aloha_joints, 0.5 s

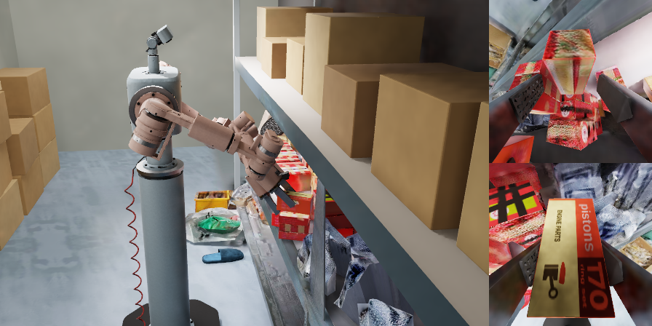R joints -26 82 12 -108 19 123 101, 475 -260 188, 65 -34 -68, -45 -89 1, 60. L joints 34 103 145 69 -24 -77 -26, 469 -85 75, 50 -34 -80, 57 82 0, 73. Camera 85 -1768 893, 13 93 -34, 99 -14 0
[0.588, 1.804, 2.524, 1.203, -0.414, -1.345, -0.453, 0.89, -0.454, 1.433, 0.205, -1.885, 0.338, 2.147, 1.756, 0.73]

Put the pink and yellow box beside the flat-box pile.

[0.752, 1.322, 2.478, 1.807, -0.626, -1.268, -0.308, 0.88, -0.418, 1.775, 0.203, -1.454, 0.297, 2.110, 1.769, 0.22]
